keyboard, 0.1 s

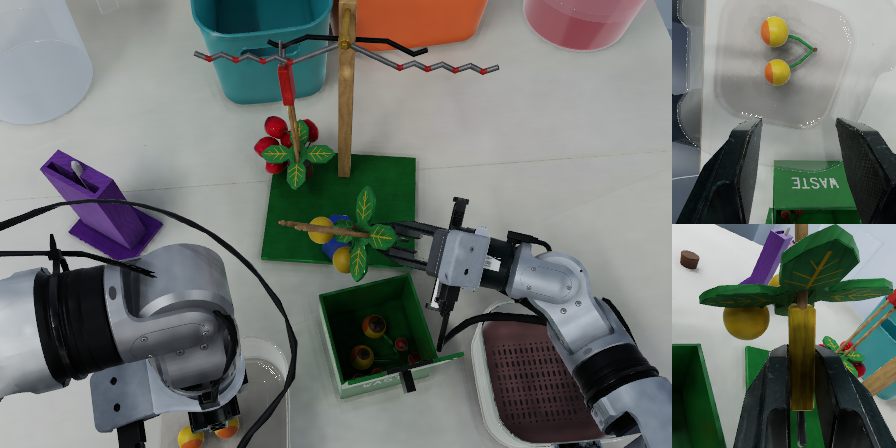R 44 542 262, -94 13 32, 22 -49 84, 12. L -114 555 109, -13 99 1, -28 -4 96, 42. Camera 682, 0 89 45, 100 0 0

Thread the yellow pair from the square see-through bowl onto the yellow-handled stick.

R> x12 L> f3 s2 k1 e4 j1
